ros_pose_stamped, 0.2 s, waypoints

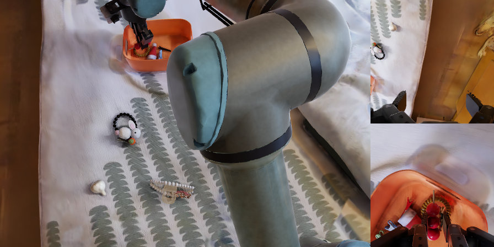R 752 -113 57, 0 0 -100, 99 16 0, 24. L 375 321 430, 48 1 -88, 1 100 2, 88. Camera 144 3 760, 39 -17 -91, -39 -92 0
right_pose: {position: {x: 0.7518, y: -0.1130, z: 0.0573}, orientation: {x: -0.649, y: -0.761, z: 0.001, w: 0.001}}
right_gripper: {position: 0.0243}
left_pose: {position: {x: 0.3752, y: 0.3209, z: 0.4296}, orientation: {x: 0.008, y: 0.969, z: 0.006, w: 0.247}}
left_gripper: {position: 0.0875}

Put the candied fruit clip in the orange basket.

right_pose: {position: {x: 0.7520, y: -0.1126, z: 0.0573}, orientation: {x: -0.644, y: -0.765, z: 0.001, w: 0.001}}
right_gripper: {position: 0.0046}
left_gripper: {position: 0.0876}
